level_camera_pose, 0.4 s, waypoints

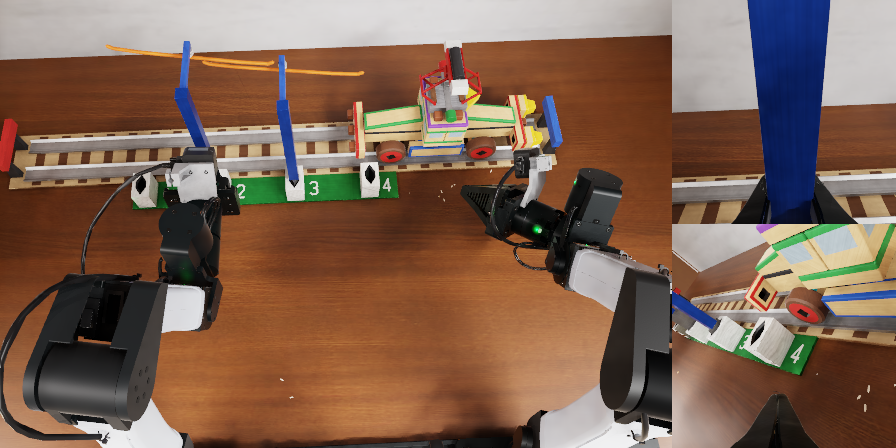R 206 794 373, -76 32 57, 62 62 47, 0. L -202 760 419, -4 12 99, 100 2 4, 16. Camera 899, 0 93 37, 100 0 0
R552699343424532557562562547000 L450690355496512599600502504016

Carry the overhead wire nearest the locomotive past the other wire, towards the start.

R552698343424532557562562547000 L449706351496525597600503503000
